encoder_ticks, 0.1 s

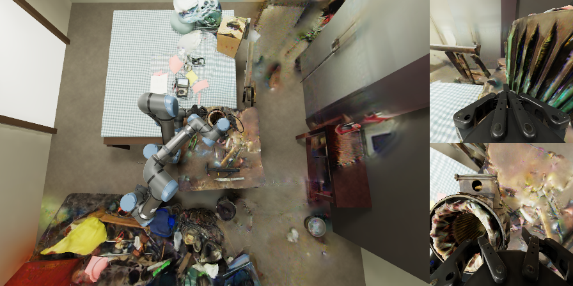R joints -23 -139 -45 -79 95 16, 432 541 178, -2 14 -99, 77 -63 -11, 75. L joints 11 -129 -143 40 25 49, 285 660 82, 84 43 -34, 46 -89 -1, 0. Camera 480 245 1391, -5 14 -99, 94 35 0
1782,467,1540,1145,3126,2233,75,2177,580,423,2503,2330,2601,0

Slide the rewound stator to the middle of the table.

1779,475,1525,1157,3122,2235,75,2172,578,420,2511,2327,2597,0
